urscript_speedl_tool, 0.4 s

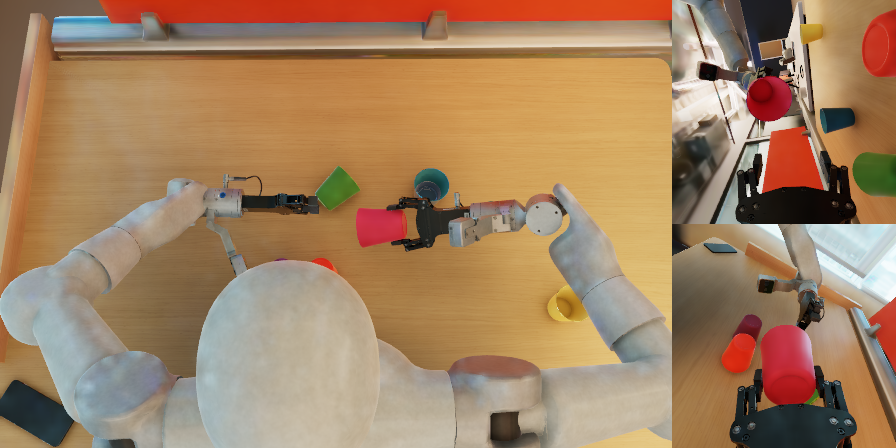R 118 1035 317, -94 33 2, -15 -47 87, 59. L -46 1078 370, 100 0 -2, 0 99 13, 70. Camera 1257, 0 96 29, 100 0 0

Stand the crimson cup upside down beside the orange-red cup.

speedl(in_tool([-0.057, -0.098, 0.041, 0.36, -0.60, -0.01]), a=5) # right
rq_move(188) # right
speedl(in_tool([-0.031, 0.070, 0.001, -0.51, 0.16, 0.47]), a=5) # left
rq_move(1) # left
